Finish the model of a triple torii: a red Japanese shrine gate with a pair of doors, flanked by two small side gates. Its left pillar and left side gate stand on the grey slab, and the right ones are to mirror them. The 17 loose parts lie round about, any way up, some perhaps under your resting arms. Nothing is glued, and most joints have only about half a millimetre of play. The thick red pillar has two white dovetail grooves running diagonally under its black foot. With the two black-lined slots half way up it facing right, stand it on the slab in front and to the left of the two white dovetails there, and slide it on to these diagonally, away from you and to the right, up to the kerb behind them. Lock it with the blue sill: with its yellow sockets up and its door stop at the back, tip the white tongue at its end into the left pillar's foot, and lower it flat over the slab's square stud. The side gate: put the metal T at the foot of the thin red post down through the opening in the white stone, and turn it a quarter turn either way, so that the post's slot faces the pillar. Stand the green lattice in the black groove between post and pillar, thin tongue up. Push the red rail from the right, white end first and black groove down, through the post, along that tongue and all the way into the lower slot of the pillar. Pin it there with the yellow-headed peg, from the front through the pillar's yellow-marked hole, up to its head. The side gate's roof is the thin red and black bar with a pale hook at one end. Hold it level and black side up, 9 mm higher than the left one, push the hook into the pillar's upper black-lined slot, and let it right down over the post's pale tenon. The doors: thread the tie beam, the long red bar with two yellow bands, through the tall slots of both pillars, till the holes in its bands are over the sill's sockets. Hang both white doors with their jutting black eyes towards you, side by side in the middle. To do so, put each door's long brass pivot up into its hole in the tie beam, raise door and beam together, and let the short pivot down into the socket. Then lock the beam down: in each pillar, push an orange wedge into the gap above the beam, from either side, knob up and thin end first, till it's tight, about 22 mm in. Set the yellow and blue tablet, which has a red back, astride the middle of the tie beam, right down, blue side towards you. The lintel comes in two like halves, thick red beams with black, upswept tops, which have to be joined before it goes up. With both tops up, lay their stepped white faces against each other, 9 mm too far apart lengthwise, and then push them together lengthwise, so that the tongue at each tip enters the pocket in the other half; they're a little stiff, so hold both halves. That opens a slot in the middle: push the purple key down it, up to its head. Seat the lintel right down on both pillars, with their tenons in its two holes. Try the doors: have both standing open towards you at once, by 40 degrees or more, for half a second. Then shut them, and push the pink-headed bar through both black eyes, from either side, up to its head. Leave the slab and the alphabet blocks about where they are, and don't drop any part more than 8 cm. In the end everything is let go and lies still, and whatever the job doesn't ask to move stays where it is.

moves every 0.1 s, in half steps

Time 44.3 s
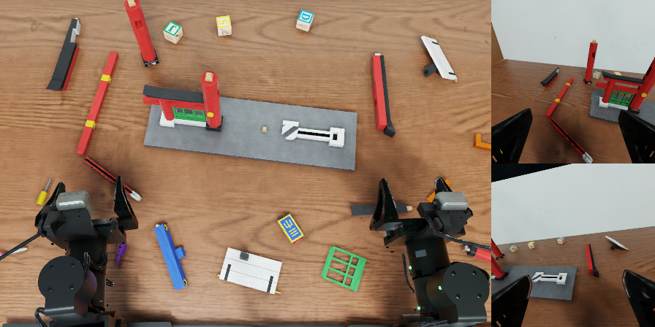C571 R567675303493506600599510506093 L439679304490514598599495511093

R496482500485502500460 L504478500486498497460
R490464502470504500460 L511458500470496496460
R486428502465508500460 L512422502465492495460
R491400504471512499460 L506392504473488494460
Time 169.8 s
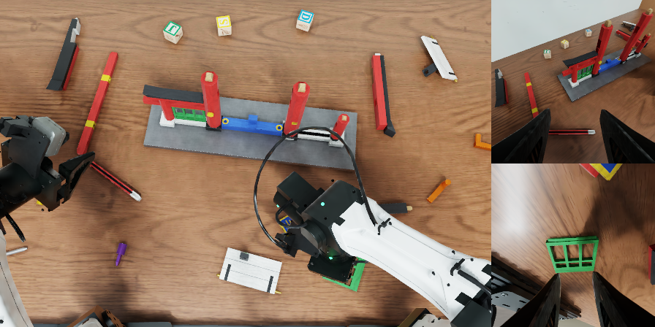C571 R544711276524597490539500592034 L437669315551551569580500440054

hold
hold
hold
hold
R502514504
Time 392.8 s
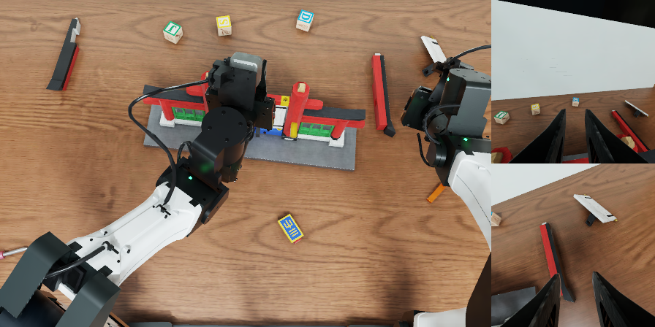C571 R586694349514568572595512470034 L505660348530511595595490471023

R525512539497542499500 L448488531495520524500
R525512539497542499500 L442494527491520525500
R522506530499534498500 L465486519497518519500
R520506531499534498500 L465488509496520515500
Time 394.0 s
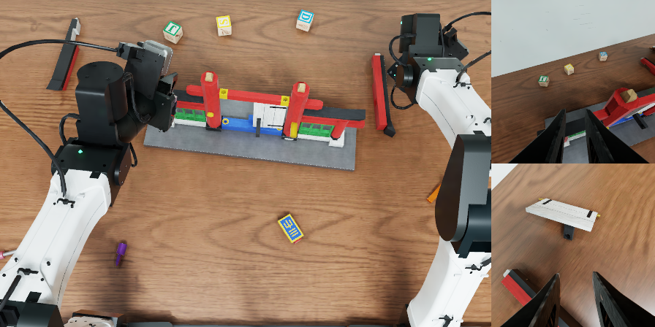C571 R592706366545578543563506423034 L468672348535549580591501459023

R518510538502540495500 L442498471498524516500
R517512539502540495500 L441496469500524515500
R514508529503530492500 L463488479505522511500
R514508527503528492500 L467486473506522508500
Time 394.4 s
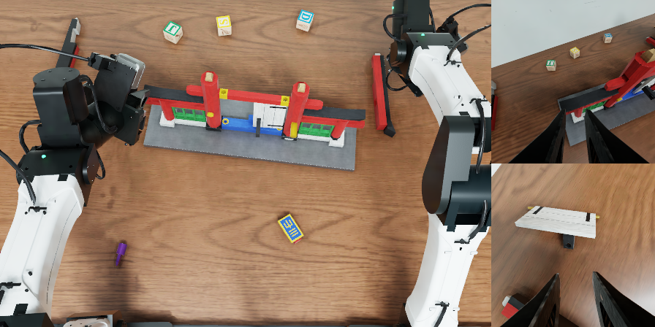C571 R594709371550580533550504414034 L457675342536556574589504454023

R512508523501526493500 L460488463502522506500
R511510530501528493500 L447488453502522506500
R509510522503522492500 L464484467506522504500
R509510522503520492500 L472478464510522502500
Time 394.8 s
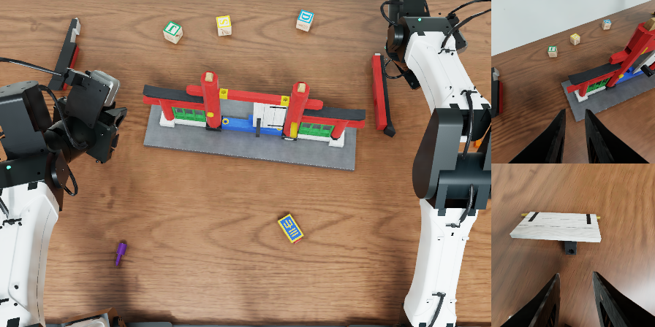C571 R595710374553581525540502409034 L448677334539561569586502450023

R512506517501520491500 L470476454510522498500
R512508523501520491500 L461474445509520496500
R512508519502518490500 L474474459512520497500
R510508513504512489500 L486468467518520497500
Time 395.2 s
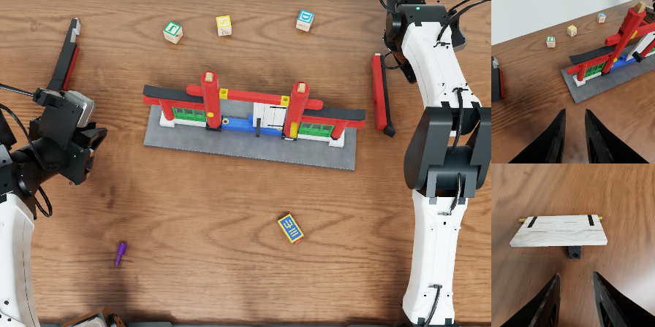C571 R596712376554582520533502406034 L441676325543561566585498447023

R509502507502508490500 L492464471520518496500
R508500503501506491500 L492464471519514494500
R508500503500504489500 L493470475517514495500
R507504501500504489500 L496476480515512494500
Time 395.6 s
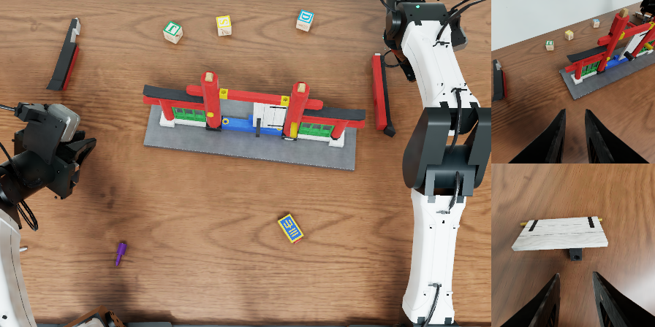C571 R596711377556581520531502405034 L438673319546557568583498445023

R504506500499502492500 L498478486513510494500
R502502499499502494500 L499478487514510496500
L499478487514510496500
R499496503 L497480488512508497500
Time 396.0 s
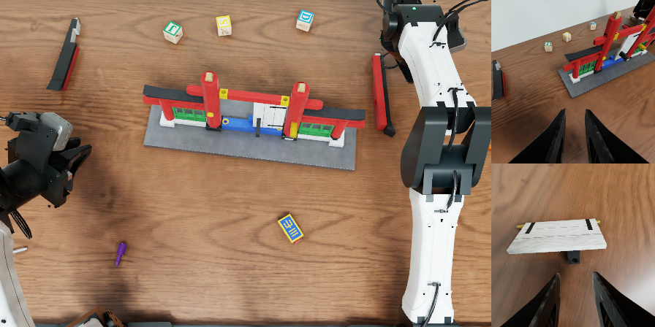C571 R597712377558579519530501405034 L437672316548555568582497444023

L496480491512508497500
L498480496512508497500
R499504498 L500480500513508499500
R499504498 L502480504510506498500
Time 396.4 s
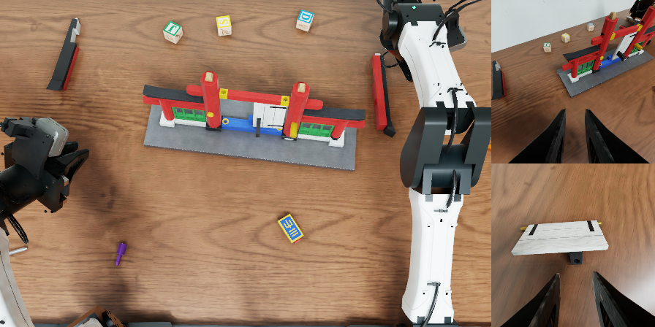C571 R597711377559579520530501405034 L437672314549554568582497443023

R498504496 L502482504510506498500
R498504496 L501482506510504498500
R498504496 L500484504508504499500
R498504496 L500488504506504499500
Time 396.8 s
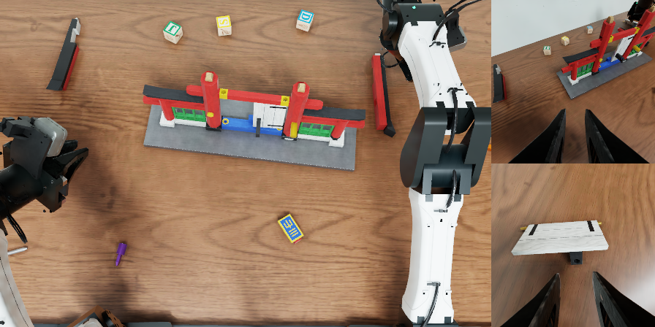C571 R597711377559579520530501405034 L437670315550552569581499442023

R499504498 L500492504
R499504498
R499504498
hold
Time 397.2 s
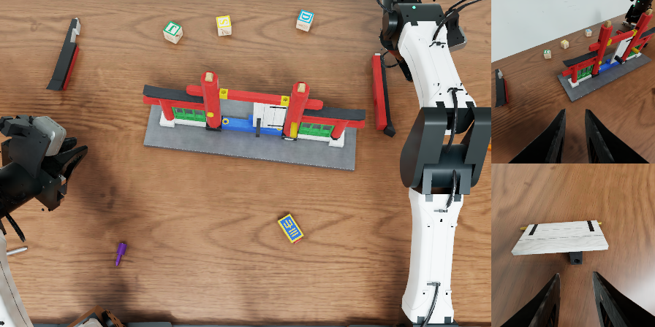C571 R597711377559579520530501405034 L437669315551551569580500440023

R499504498 L498504501
L498504501
L498504501
hold
hold
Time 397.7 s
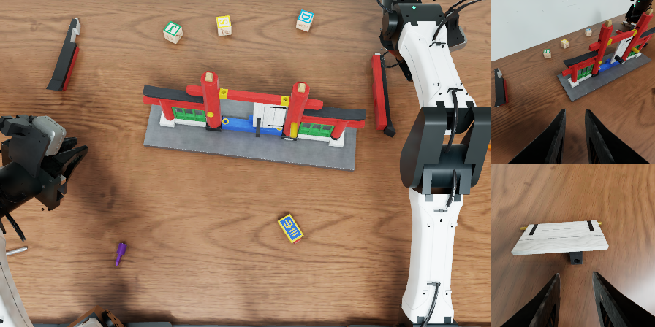C571 R597711377559579519530501405034 L437669315551551569580500440023

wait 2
R507514501
R513524505
R519534505
R523534508
R519524505
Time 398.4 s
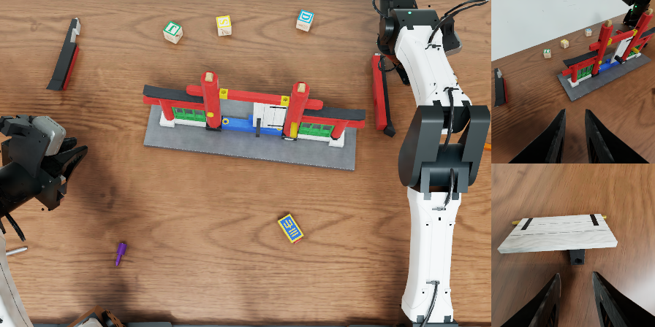C571 R597717378558579519530500405034 L437669315551551569580500440023

R524516505
R527512506
R531512506
R530514504
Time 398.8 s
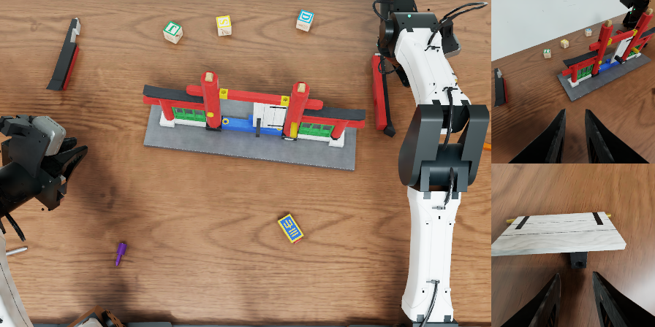C571 R598719378558579519531500405034 L437669315551551569580500440023

R531512506
R529510507
R527506506
R522502506
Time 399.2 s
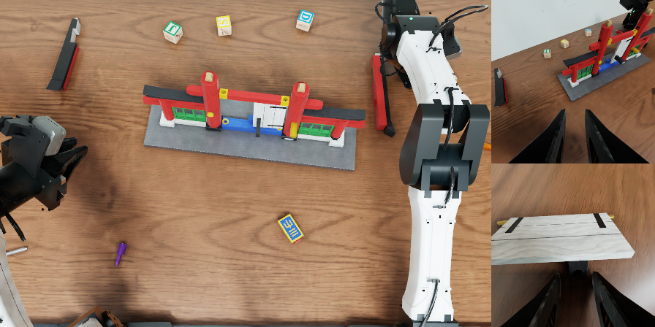C571 R600721378558579518531500405034 L437669315551551569580500440023

R519498505
R519496505
R519496505
R519496505
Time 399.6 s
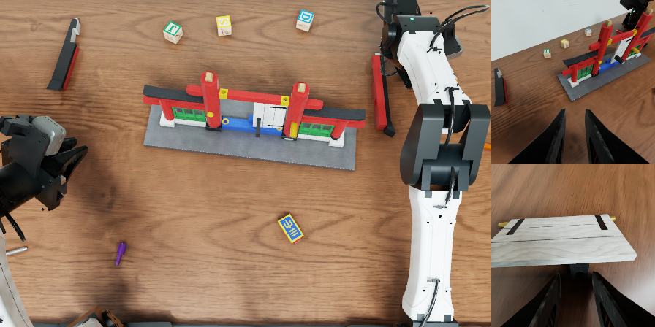C571 R600721379558579519531500405034 L437669315551551569580500441023

R516498502
R510498502
R503498503
hold
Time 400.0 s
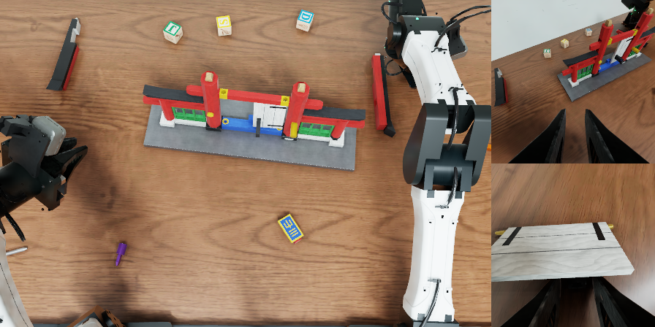C571 R602721379558579519531500405034 L437669315551551569580500441023

hold
R501498502
R504496500
R504496500
R504496500
R504496498
R502496499
hold
R502496499
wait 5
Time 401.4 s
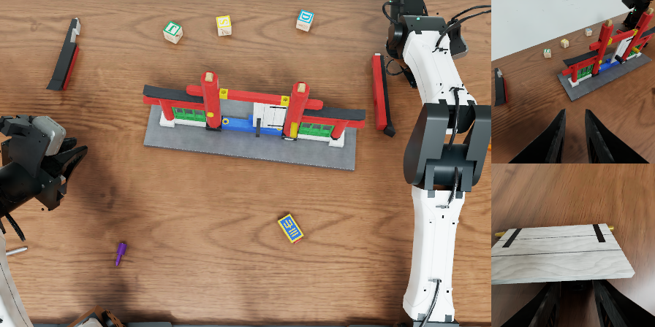C571 R603721379558579519531500405034 L437669315551551569580500441023

R500498500502500499479
R500498500502500499479
R499496498500500500490
R498496496
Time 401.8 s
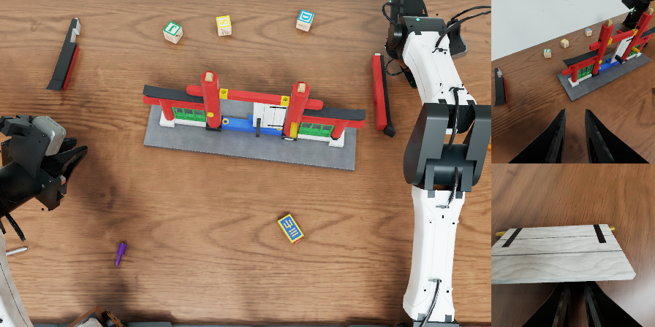C571 R603722379558579520531501405016 L437669315551551569580500441023

R498496496
R499494498
R499496498500500500490
R499496498500500500490
R499496498500500500491
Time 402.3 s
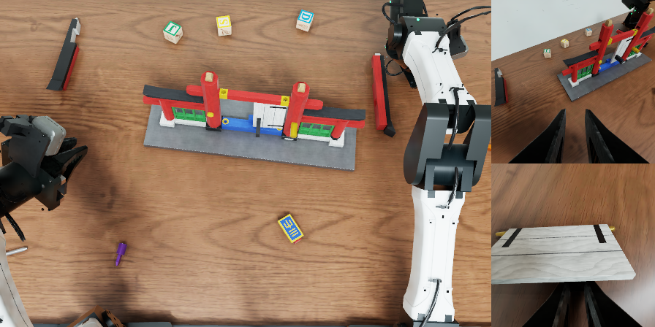C571 R603722379558579520531501405016 L437669315551551569580500441023

R500496500
R500496500
R500496500
R500496500
R501496502
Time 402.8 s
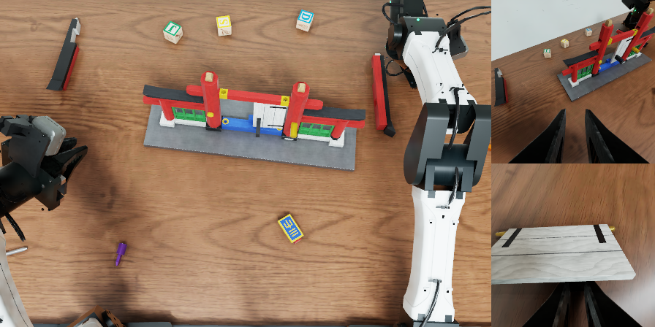C571 R603721379558579519531501405016 L437669315551551569580500441023

R499496503
R499496503
R499496503
R499496503
R499496503
R501496502
R499496503
R499496503
R499496503
R499496503
R496474500500498500490
R489450496 L502500499
R479428492502494506490 L502500499
R470408491508490509490 L502502499
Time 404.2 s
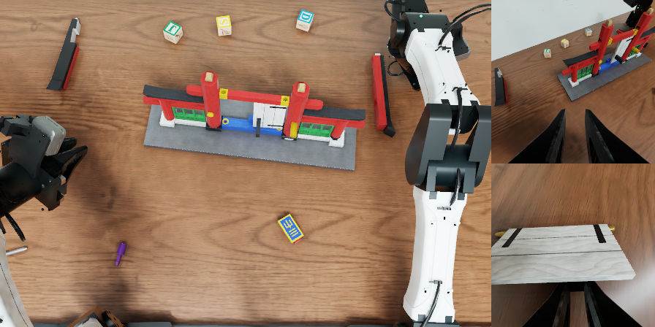C571 R602717375557581516531497405016 L437669315551551569580500441023

R464394487512486512490
R472422490508488508490
R468442481505486511490
R460460467500482515490
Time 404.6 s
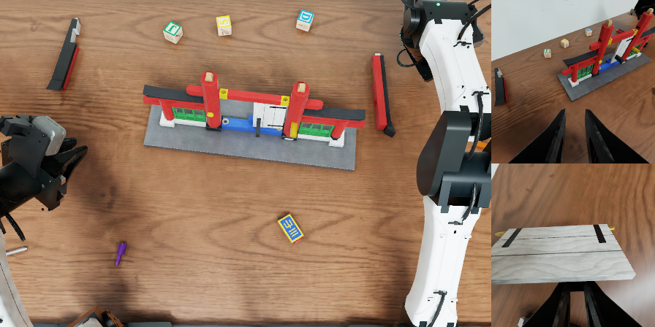C571 R599704372551583521536502407016 L437669315551551569580500441023

R451454458499480518490
R458450479504482514490
R456444479506482515490 L513502505498506501519
R451450467503480518490 L524502509498512501519
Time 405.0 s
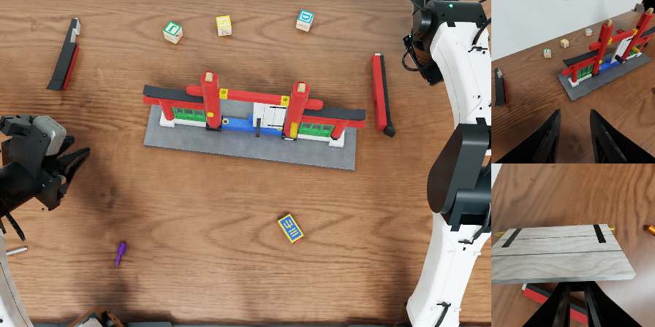C571 R594695366542587525541506409016 L438670315552551568580500440037

R444450455501476522490 L530500513497518503509
R452458468501480517490 L521498513497514503500
R448458470503480516490 L527496517501520506500
R443462463502478519490 L537496521499526507500
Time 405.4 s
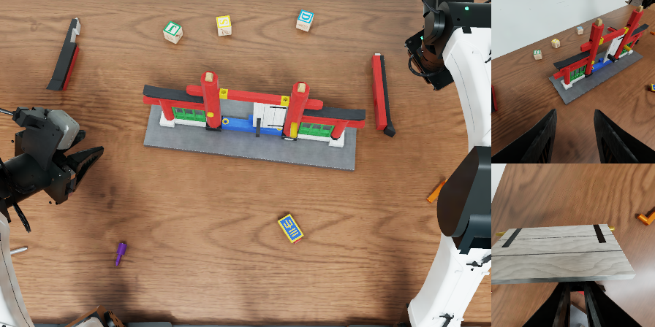C571 R588687359531591528547511413016 L442670317557553562574498433042

R436458451499474522490 L548498525499532509500
R447464468503478518490 L534498518501524508500
R445462469504478520490 L535498516501524508500
R441470458501476522490 L542498517499528509500
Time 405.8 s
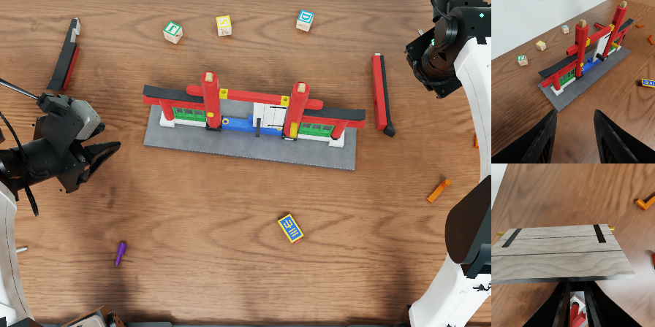C571 R582680352520593531553516417016 L449670320564556553564498423042

R432468448499472524490 L553500521499532509500
R444474465502476519490 L536502517501524508500
R441476464505476522490 L539502514503526507500
R435482456502474525490 L548502514501530508500
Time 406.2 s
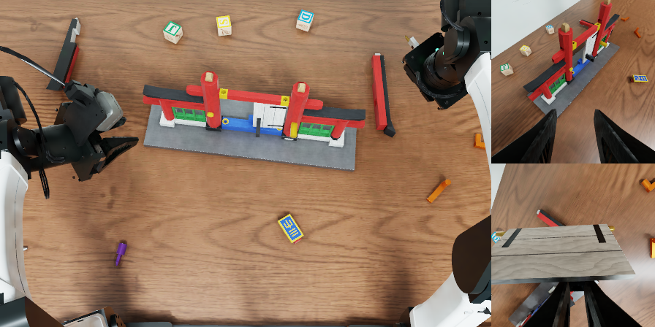C571 R576674344507594533559523422016 L457671322569558542553499415042

R429482446501470528490 L556504515501534508500
R424480443502468530490 L562506513502536510500
R419486439503466532490 L566508511502538510500
R424494443502468530490 L561508511504536509500
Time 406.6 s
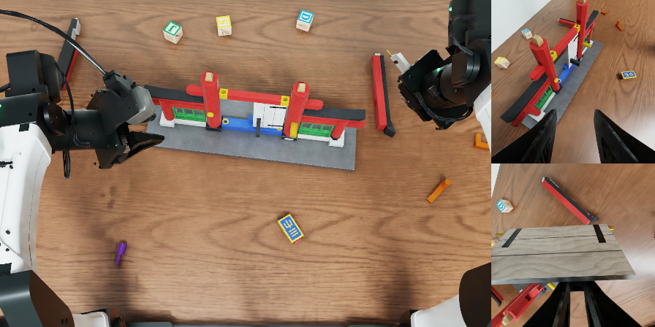C571 R567670334490594533564531430016 L468671323574562527535499406042

R423504442500468530490 L562510508503536507500
R422510440501468532490 L564512503503536507500
R425512443500468530490 L562510502503534507500
R425516447503468532490 L563512499503536507500
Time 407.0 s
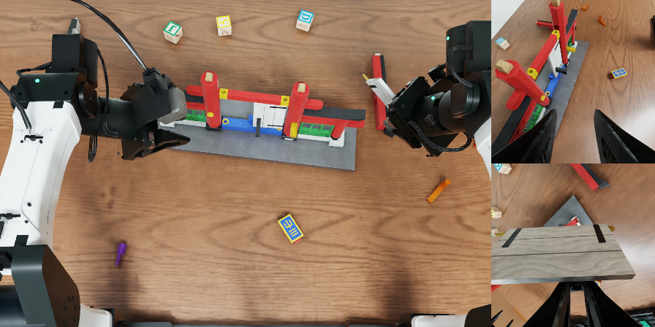C571 R559671323473592530567540437016 L478673323576564513517500402042

R423520448505468533490 L566512496503536507500
R424524445505468533490 L566514496503536507500
R425528443503468533490 L564516492503536507500
R425532443503468533490 L563518490502536506500
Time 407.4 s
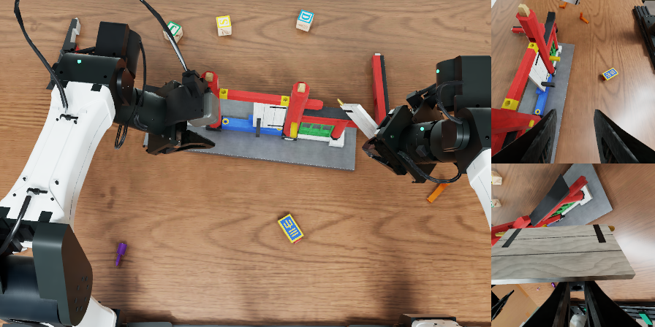C571 R550676314457586527568550446016 L489675322574567499499500400042

R425536443503468532490 L564518488502536506500
R427538440503470532490 L565520483504536505500
R428538439503470533490 L564518481504536505500
R430540439503470533490 L562520478502536506500
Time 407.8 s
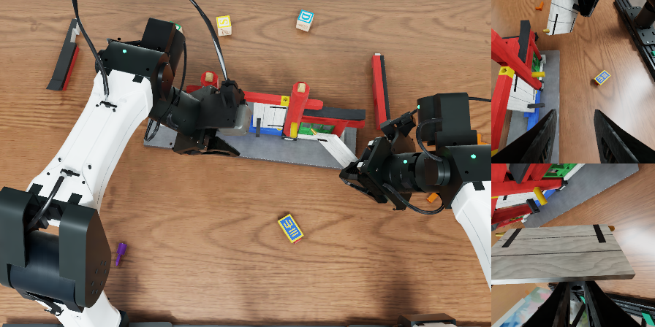C571 R541683304443579521566560455016 L500677318571569485480500402042

R444526456500476526490 L545516487503526503500
R447532457500478526490 L545518483503526503500
R450536460504478524490 L550518479502528504500
R452542453499478524490 L553520475502530504500
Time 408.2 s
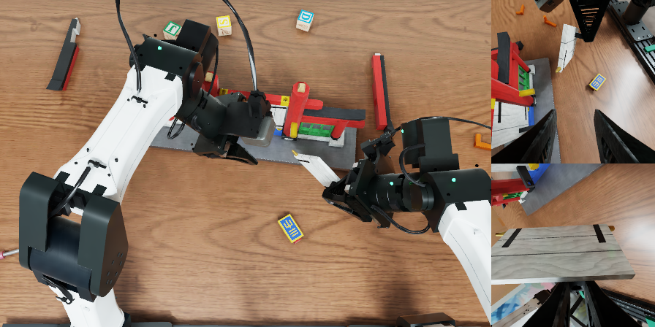C571 R535689298434573516564567461016 L508679315567570476466500406042

R457534462500480520490 L545522478501526502500
R467518475501486517490 L534522483501520502500
R478506483501490513490 L528522488501514502500
R483500490502492510490 L526520489501512502500
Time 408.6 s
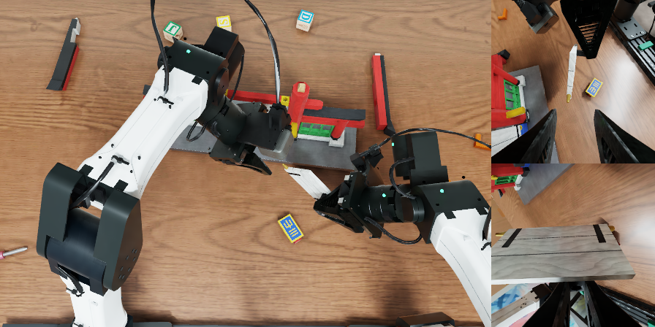C571 R532692295430570513562569463016 L514682311563571470458499409042

R484500494501492508490 L522518491500508500500
R484502494501492506490 L521518493500508500500
R486502493501492506490 L518520492498506501500
R489504494500494504490 L518524490496506502500
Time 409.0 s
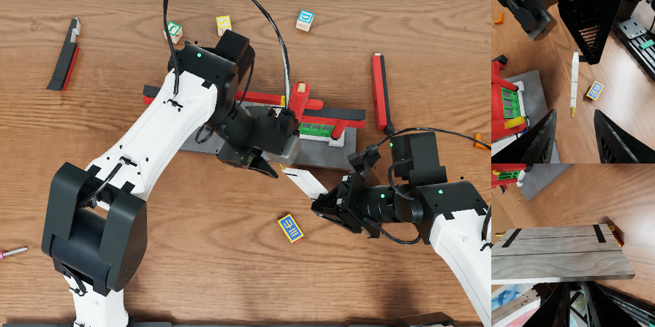C571 R531692294428568512561571465016 L517683311563571469455502411042

R494504496 L517524488496506502500
R497504497 L512524488494504502500
R497504499 L509522490494504502500
L503522492493502503500
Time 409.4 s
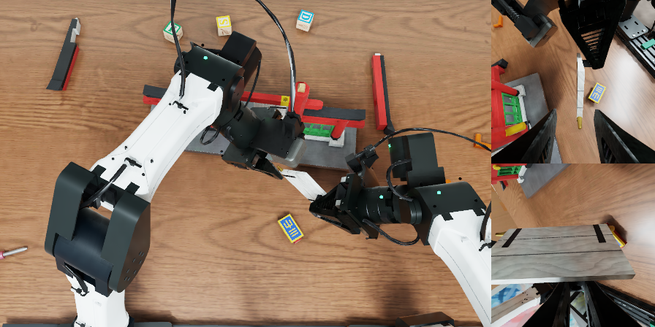C571 R530692294427567512561572466016 L518683310563571469453503412042

L501522493493502503500
L501520493493502503500
L501518493493502503500
L501514493494502502500
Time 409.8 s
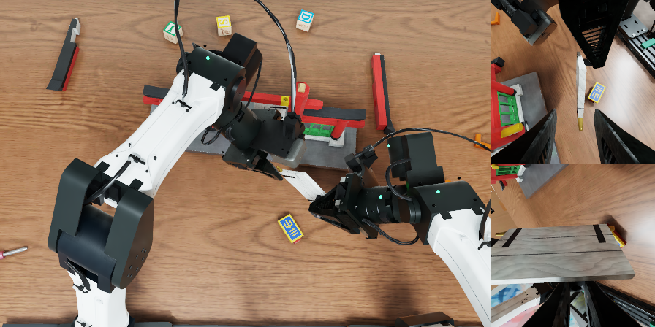C571 R530692294427567511561572466016 L518685310562571468453501412042

L501508493
L502504495
L500502496
L498502496
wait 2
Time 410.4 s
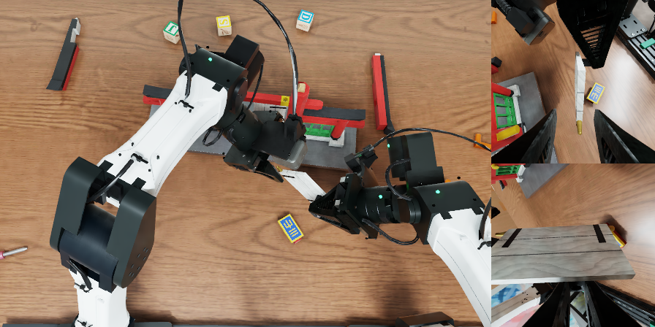C571 R530692294427567511561572466016 L519686310562571467453500412042

hold
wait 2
L504508494
L511516489
L518522486
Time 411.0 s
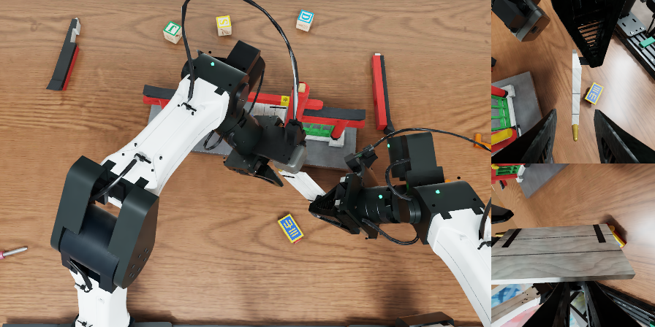C571 R530692294427567511561572466016 L519689308561571466452499412042

L520518487
L518510490
L515504494
L514502496
